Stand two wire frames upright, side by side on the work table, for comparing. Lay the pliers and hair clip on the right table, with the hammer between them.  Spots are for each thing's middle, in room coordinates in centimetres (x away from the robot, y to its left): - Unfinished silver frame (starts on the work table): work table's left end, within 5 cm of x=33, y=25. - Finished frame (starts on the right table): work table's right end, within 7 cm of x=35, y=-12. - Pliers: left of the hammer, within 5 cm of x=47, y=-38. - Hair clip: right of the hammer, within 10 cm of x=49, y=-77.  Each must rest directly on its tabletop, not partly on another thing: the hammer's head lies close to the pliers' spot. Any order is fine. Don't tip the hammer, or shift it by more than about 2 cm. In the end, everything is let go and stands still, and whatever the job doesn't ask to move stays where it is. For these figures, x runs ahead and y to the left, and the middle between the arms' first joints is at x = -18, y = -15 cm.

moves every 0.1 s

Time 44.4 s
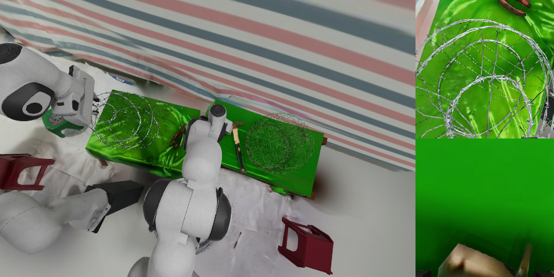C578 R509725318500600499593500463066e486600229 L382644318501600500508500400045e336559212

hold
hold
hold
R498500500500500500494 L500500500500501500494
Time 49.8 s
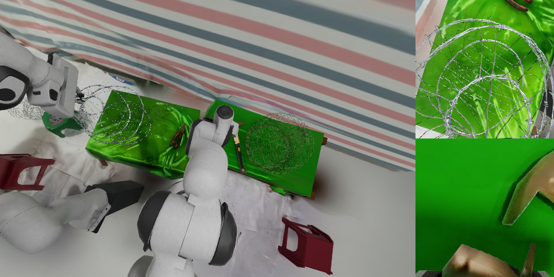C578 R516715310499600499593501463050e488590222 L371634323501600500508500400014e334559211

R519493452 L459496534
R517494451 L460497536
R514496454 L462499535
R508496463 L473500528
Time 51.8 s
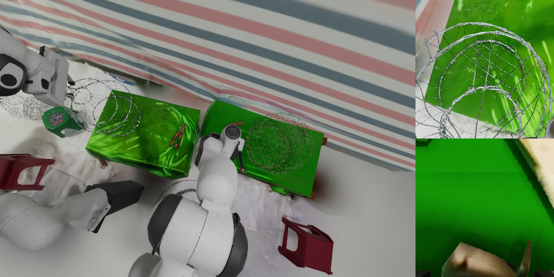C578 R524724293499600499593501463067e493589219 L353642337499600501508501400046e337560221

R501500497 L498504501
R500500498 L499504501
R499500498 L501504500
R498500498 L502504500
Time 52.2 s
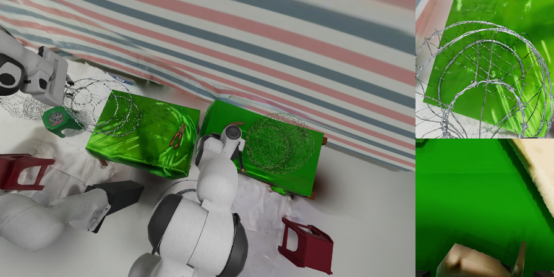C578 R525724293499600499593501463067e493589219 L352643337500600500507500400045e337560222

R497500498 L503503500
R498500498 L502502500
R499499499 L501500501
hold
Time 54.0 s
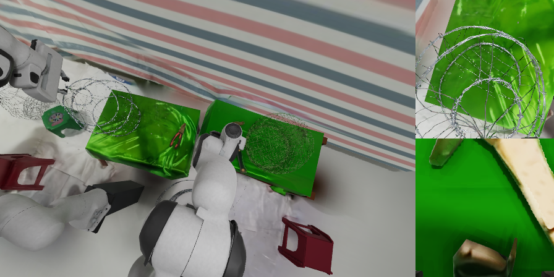C578 R525717294500600501593500463077e491585216 L353636337501600499507499400045e337560221

R466463495 L481449466
R466479495 L481464467
R461492495498502501500 L481475469
R458499496498503501500 L482483471501501503500
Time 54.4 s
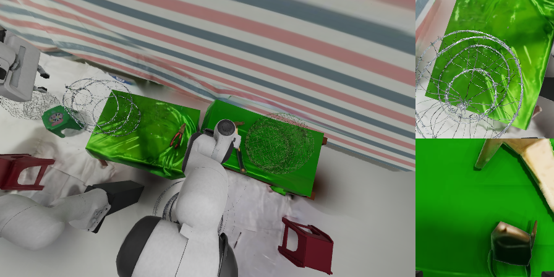C578 R514707294500600501593501464077e484578211 L348621330504600499508499400045e332559212

R455501498498503501500 L487492477501501503500
R453500499498503500500 L490498482501501503500
R452498500499503500500 L493502487501501503500
R453497501499503500500 L494504489501501504500
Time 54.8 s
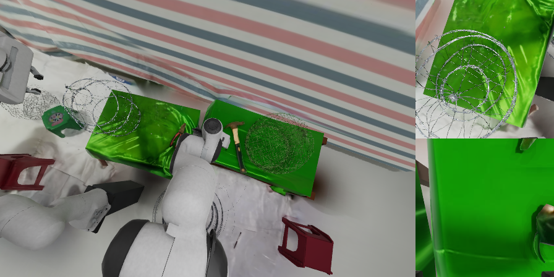C578 R500707295499600500593501463077e480577211 L347619327504600499508499400045e331559208

R453497501500503500500 L494503490501501504500
R454497500500503499500 L494503491501501504500
R454497500500503499500 L495501492
R455497500500503499500 L497500493
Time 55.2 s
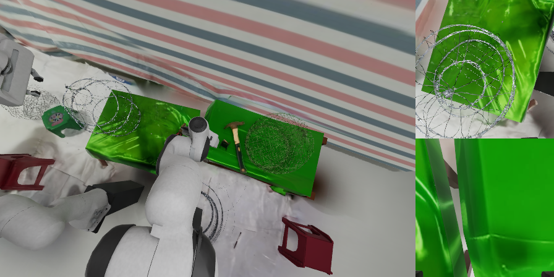C578 R486707296498600499592501462077e475576211 L346620326501600499506499400045e330559207

R455497501500503499500 L498500496
R455497501500503499500
R455497501500503499500
R455498501500503498500 L501501503
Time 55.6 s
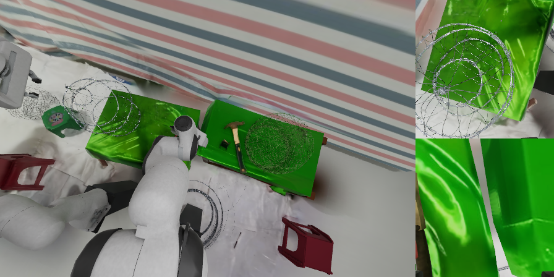C578 R474706297498600499592502460077e470576211 L345619324501600500506500400045e329559205

R455498501500502498500 L501501503
R458498501 L501500503
R470498501 L501500503
R476498501500502498500 L500500502
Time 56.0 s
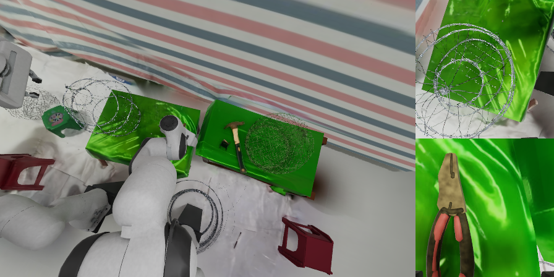C578 R459706297497600500591502459077e465575211 L346619324501600500507500400045e329559205

R481498502500502498500 L500501502
R482498503500502498500 L500501502
R483498503 L500501502
R486498503 L500501502
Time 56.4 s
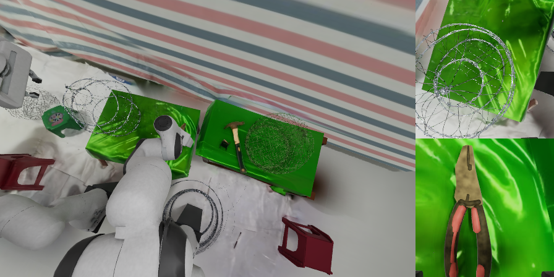C578 R454705297497600500591503458077e464575211 L346620324501600500507500400045e329559205

R488498504 L500501502
R490499504 L500500502
R491499504 L500500502
R491499504499501497500 L500499502
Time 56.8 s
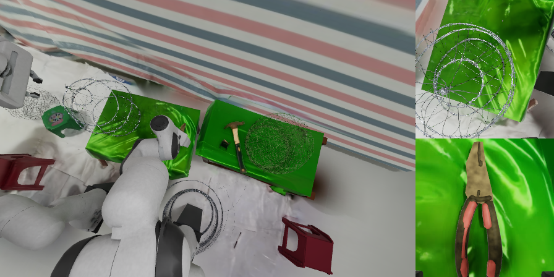C578 R450705297497600500591503458077e462575211 L346620324501600500507500400045e329559206

R490499504499501497500 L500499502
R491500504499501497500 L500498502
R494500503 L500498501
R498500503 L500498501
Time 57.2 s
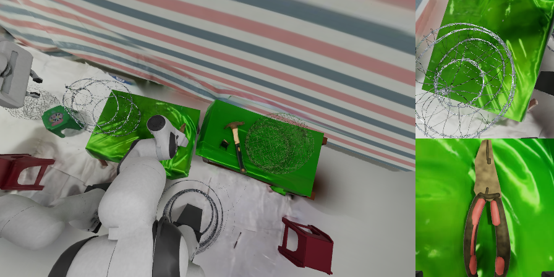C578 R448705297497600500591503458077e462575211 L346620325501600500507500400045e330559206

R500501503
R501501503
R501501503
R500501503
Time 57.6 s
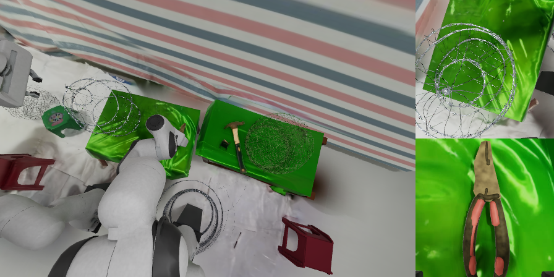C578 R448705298499600500591501458077e462575211 L346620325500600500507500400045e330559206

R500501503
R500502502
R500503501
R500504501
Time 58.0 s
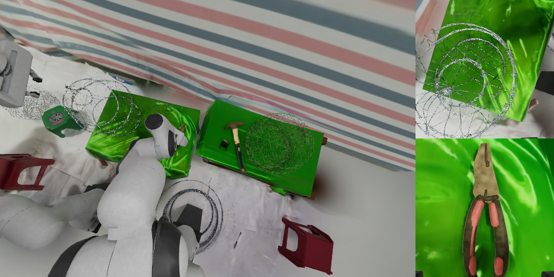C578 R448704298500600499590500457077e462575211 L346620325500600500507500400045e330559206

R500504501
R500503501
hold
hold
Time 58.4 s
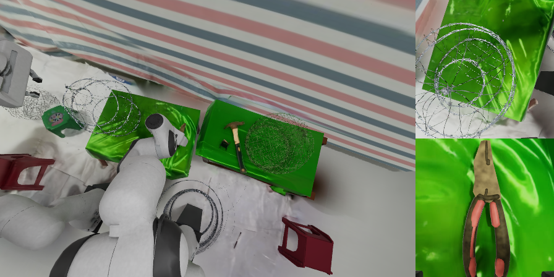C578 R448705298500600499590500457077e462576212 L346620325500600500507500400045e330559206

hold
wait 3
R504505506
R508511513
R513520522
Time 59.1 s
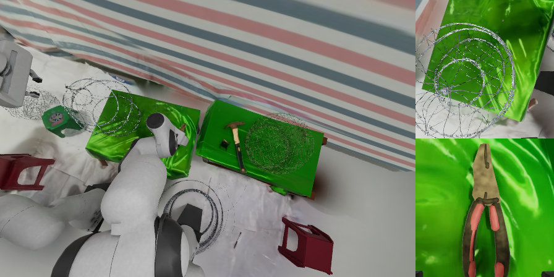C578 R449706300500600499590500457077e462577213 L346620325500600500507500400045e330559206

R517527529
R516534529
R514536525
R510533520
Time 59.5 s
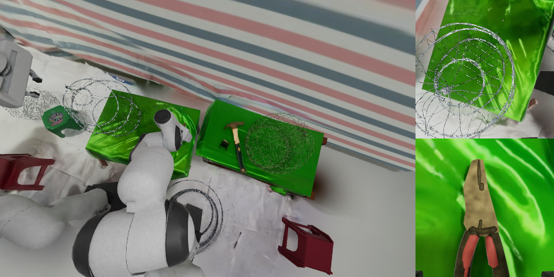C578 R453714306500600498589499455077e464584220 L346620325500600500507500400045e330559206

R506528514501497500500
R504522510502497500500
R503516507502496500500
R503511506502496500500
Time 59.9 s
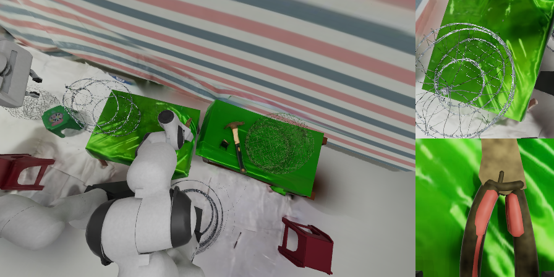C578 R454721308499600498589500455077e464589225 L346620325500600500507500400045e330559206

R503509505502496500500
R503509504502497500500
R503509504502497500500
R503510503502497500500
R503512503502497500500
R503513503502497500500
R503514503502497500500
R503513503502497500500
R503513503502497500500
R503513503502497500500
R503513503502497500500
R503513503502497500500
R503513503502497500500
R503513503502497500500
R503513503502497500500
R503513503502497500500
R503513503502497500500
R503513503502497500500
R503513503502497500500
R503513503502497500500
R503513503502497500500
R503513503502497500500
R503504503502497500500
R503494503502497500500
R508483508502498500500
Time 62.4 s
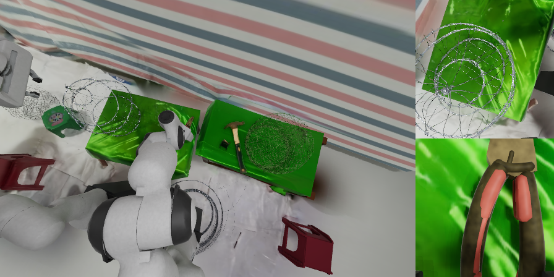C578 R453722308499600498589500455077e464590225 L346620325500600500507500400045e330559206

R512473513502500500500
R521475521501502500500
R528481524500504500500
R522488518
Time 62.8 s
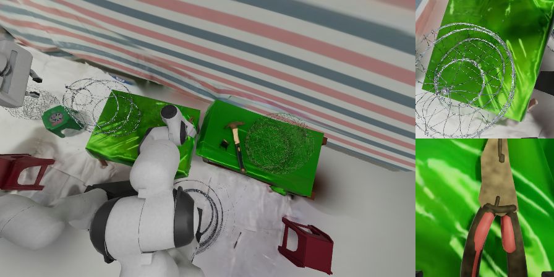C578 R459716315500600501588500452077e466589225 L346620325500600500507500400045e330559206

R520499517499503501500
R515509516499502501500
R512514516499502501500
R508518513
